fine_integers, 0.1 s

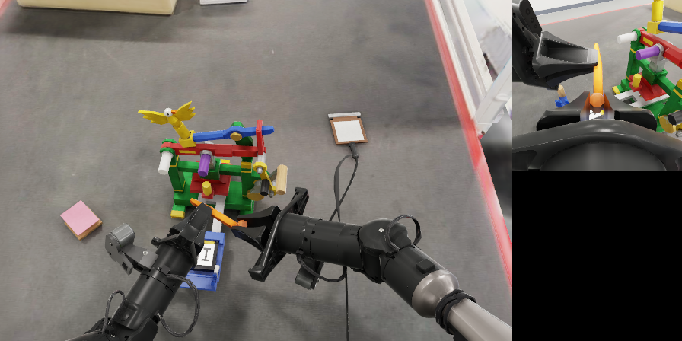R 316 -1 201, 38 85 -37, 90 -43 -5, 15. L 334 63 207, 91 -41 -6, 9 33 -94, 7. Camera 22 -23 795, 56 0 -83, 1 -100 0
31556,-88,20118,-18592,-11356,-12188,1459,33441,6313,20716,-6991,16460,-12443,730

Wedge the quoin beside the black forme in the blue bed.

31556,-88,20118,-18592,-11356,-12188,0,33439,6312,20715,-6976,16446,-12432,2224
